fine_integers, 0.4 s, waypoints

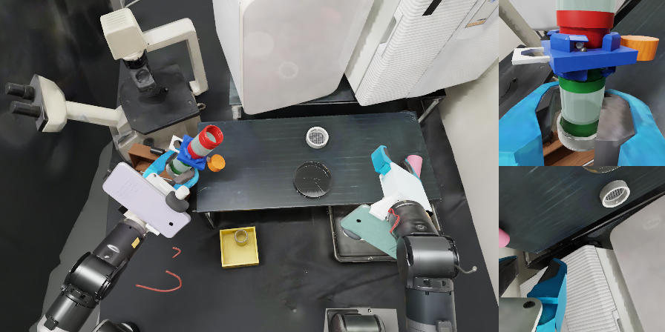R 328 -355 283, 76 -19 -63, 45 85 28, 43. L 373 93 227, 81 -43 -40, -58 -69 -43, 33. Camera 57 -44 910, 40 -2 -92, -5 -100 0
32848,-35500,28272,6830,21439,669,4301,37292,9266,22664,-23202,12350,-17185,3292

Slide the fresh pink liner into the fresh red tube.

32206,-39865,25159,5848,23091,-918,4861,36996,10739,21422,-23361,12066,-17103,0
